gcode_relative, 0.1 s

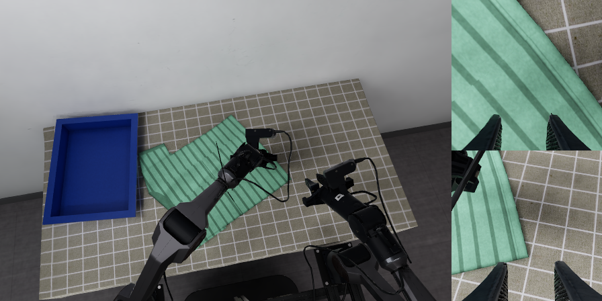R 227 -248 178, 69 15 -71, 22 -98 1, 28. L 366 -120 66, 29 -24 -93, -25 -95 17, 27. Camera 23 50 1036, 37 -8 -93, -20 -98 0

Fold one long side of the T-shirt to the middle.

T1 G91 G1 X-3.5 Y9.1 Z0.0 A-0.1 B0.3 C2.3 S28.5
T2 G91 G1 X5.5 Y10.4 Z-0.4 A1.9 B-0.4 C-1.8 S28.2
